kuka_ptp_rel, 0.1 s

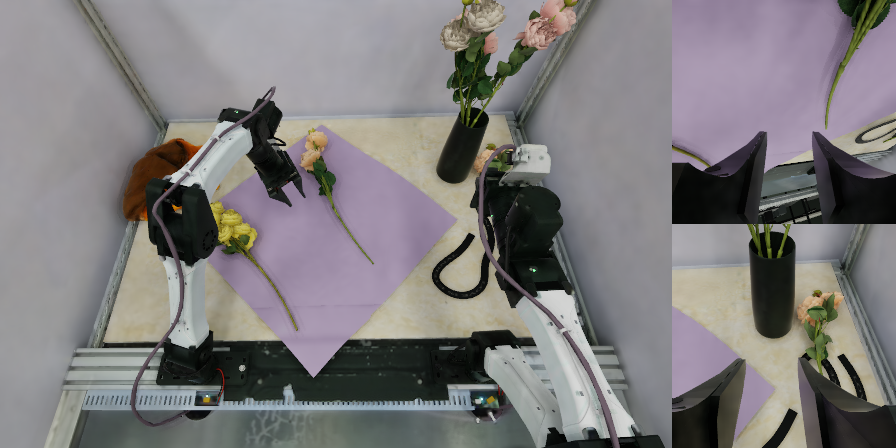R joints 3 44 37 -2 9 0, 319 -316 260, 98 -11 -15, -10 -99 2, 40. L joints -17 126 115 -72 16 -43, 393 109 105, 3 -31 -95, 42 -86 29, 37. Camera -112 -20 851, 49 3 -87, 0 -100 -3

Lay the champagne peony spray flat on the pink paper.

R: PTP_REL {A1 0.24, A2 -0.13, A3 -0.12, A4 0.13, A5 0.42, A6 0.02}
R: GRIP(41.8)
L: PTP_REL {A1 -0.84, A2 4.13, A3 5.87, A4 -1.82, A5 1.08, A6 -1.96}
L: GRIP(35.6)
